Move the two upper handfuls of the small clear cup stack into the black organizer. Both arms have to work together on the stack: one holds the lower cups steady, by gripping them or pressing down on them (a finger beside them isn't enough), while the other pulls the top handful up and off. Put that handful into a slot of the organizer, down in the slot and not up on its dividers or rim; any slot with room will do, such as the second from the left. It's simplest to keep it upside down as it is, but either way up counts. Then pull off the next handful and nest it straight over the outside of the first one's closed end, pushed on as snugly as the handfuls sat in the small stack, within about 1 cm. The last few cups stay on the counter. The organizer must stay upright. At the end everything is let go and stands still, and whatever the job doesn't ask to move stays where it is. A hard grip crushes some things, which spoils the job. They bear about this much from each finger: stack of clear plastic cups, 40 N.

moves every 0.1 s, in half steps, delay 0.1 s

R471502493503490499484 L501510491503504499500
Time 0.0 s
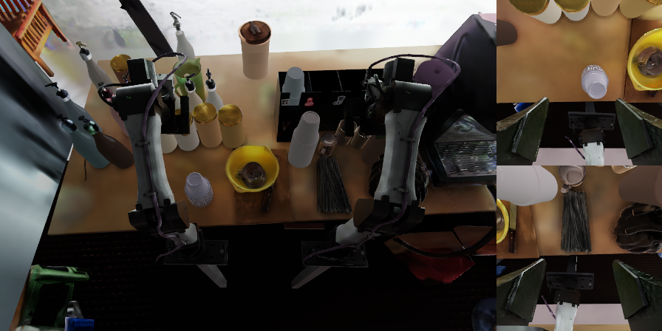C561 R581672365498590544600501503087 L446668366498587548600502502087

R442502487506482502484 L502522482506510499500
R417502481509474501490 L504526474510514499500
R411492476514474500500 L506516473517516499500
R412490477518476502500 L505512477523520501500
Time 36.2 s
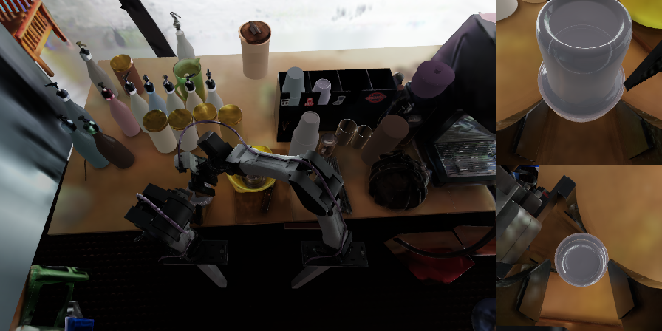C561 R455723348422561486483502599074 L455744344545527585588499453087

R499506509501506498500
R500504504
hold
hold
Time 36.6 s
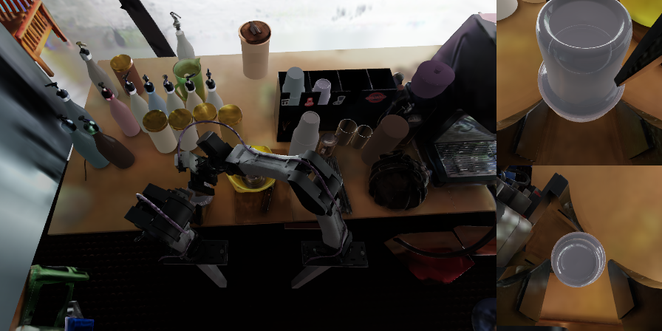C561 R455723349423562489486501599074 L455744344545527585588499453087

hold
hold
hold
R501502498500500500494 L500500500500500500494
R501502498500500500494 L500500500500500500494
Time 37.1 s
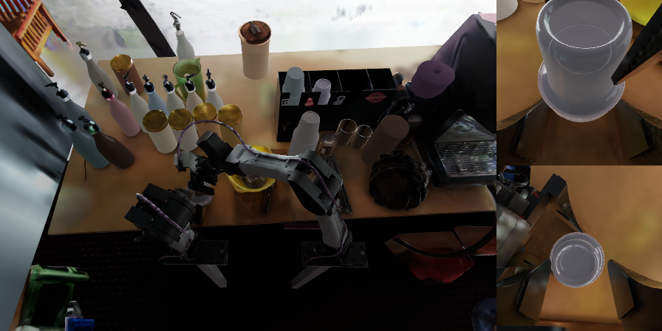C561 R455723349422562489487501599073 L455744344545527585588499453085

R501502498500500500487 L500500500500500500487
R502502497498500499487 L500500500500500500488
R504504498498500499487 L500500500500500500489
R504502498498500499487 L500500500500500500494
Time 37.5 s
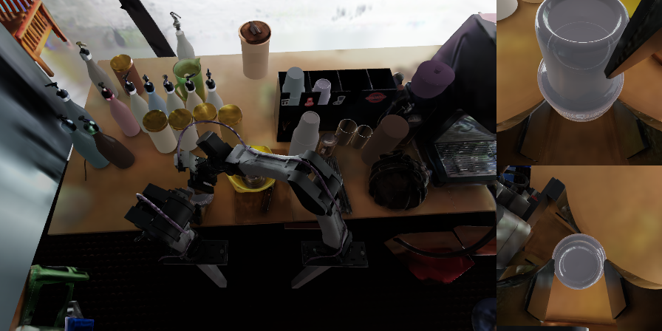C561 R454723349422562489487501599063 L455744344545527585588499453080

R504504498498500499494 L500500500500500500494
R504504498498500499494 L500500500500500500494
R504504498498500499494 L500500500500500500504
R503502499498500499504
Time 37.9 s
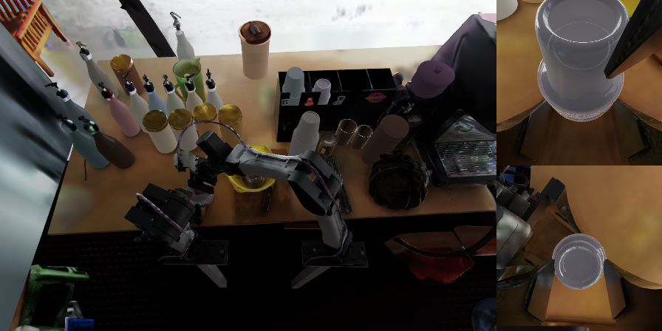C561 R454723349422562489487501599063 L455744344545527585588499453080

R504502498
R504502498
R503502499
R504502498
R503502499
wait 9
R502502497
hold
hold
hold
hold
hold
hold
hold
hold
R501494498
R501488498
R501474498
R503458499
R502436501
R501418503
R504398505
R506384506504498505500
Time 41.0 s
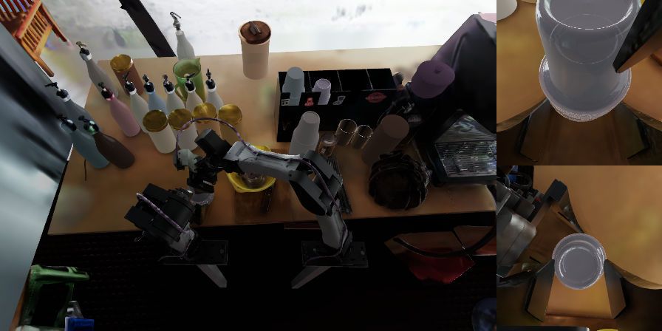C561 R455720349425565488487504599063 L455744344546527585588498453080

R517370511506500509500
R524360518507504512500
R542350531509512513500
R552346540510520514500
